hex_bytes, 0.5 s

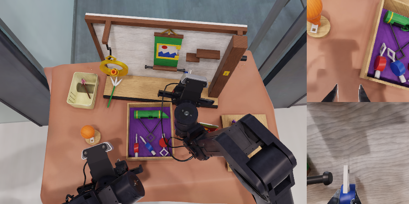R 97 723 366, 8 16 98, 97 21 -11, 14. L -114 716 96, -5 79 61, 94 -16 29, 21. Camera 813, -1 93 37, 100 1 0

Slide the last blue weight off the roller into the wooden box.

80294561A8CF4FC625FFF800800800800800800C2F
